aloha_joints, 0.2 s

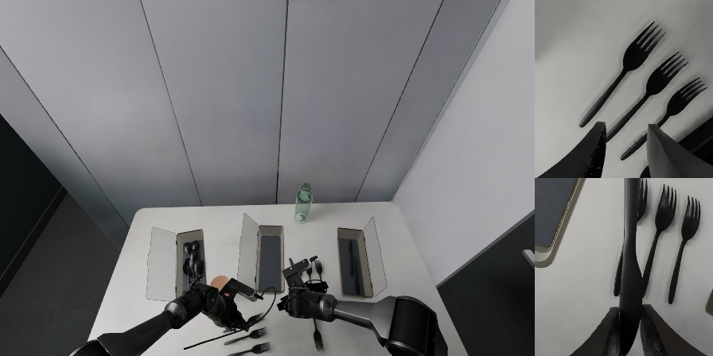R joints 59 101 -53 -34 51 63, 237 -103 95, 40 -20 -90, 26 -91 32, 14. L joints -37 82 -37 -20 42 8, 164 125 101, 0 -25 -97, -49 -85 22, 26. Camera -62 36 976, 68 -4 -73, -5 -100 1
[-0.642, 1.436, -0.643, -0.354, 0.734, 0.136, 0.28, 1.036, 1.759, -0.923, -0.600, 0.888, 1.100, 0.15]

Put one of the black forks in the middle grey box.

[-0.779, 1.440, -0.545, -0.248, 0.621, 0.525, 0.29, 0.730, 1.738, -0.972, -0.565, 0.966, 0.879, 0.00]
